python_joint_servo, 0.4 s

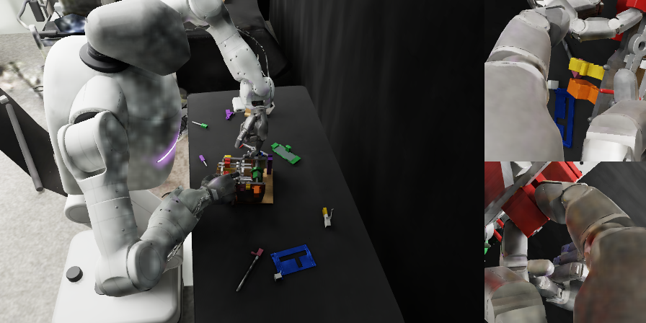R joints 33 -58 9 115 -107 -37 -23, 298 -13 117, 18 78 -60, -98 19 -4, 16, tips -43 -82 195, -41 -106 196, -24 -78 97, -5 -82 91, 16 -87 80. L joints 112 -24 -53 83 -1 29 -6, 356 39 190, -74 -57 -37, 44 1 -90, 48, tips -50 67 199, -48 123 199, -25 77 99, -5 79 94, 14 83 85. Camera 259 -829 1058, 8 68 -73, 99 -12 0
right.servo_j([0.581, -1.010, 0.162, 2.008, -1.862, -0.650, -0.401])
right.gripper.move(0.016)
right.move_thumb(-0.043, -0.082, 0.195)
right.move_index(-0.041, -0.106, 0.196)
right.move_middle(-0.024, -0.078, 0.097)
right.move_ring(-0.005, -0.082, 0.091)
right.move_little(0.016, -0.087, 0.080)
left.servo_j([1.947, -0.411, -0.919, 1.450, -0.018, 0.502, -0.096])
left.gripper.move(0.048)
left.move_thumb(-0.050, 0.067, 0.199)
left.move_index(-0.048, 0.123, 0.199)
left.move_middle(-0.025, 0.077, 0.099)
left.move_ring(-0.005, 0.079, 0.094)
left.move_little(0.014, 0.083, 0.085)

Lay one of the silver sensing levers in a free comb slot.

right.servo_j([0.577, -1.003, 0.160, 1.983, -1.847, -0.658, -0.363])
right.gripper.move(0.000)
left.gripper.move(0.050)
